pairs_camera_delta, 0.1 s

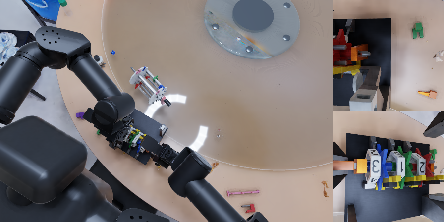R -47 179 883, -41 4 91, 52 -81 27, 14. L -181 99 884, 6 21 98, 51 -85 14, 100. Camera 1010, 0 -30 -95

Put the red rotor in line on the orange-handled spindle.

R: position x=-5 y=-2 z=+0 rotation rx=-0.1 ry=-0.2 rz=-0.2 grip=-14 | L: position x=+0 y=+0 z=+0 rotation rx=+0.0 ry=+0.1 rz=+0.0 grip=-1
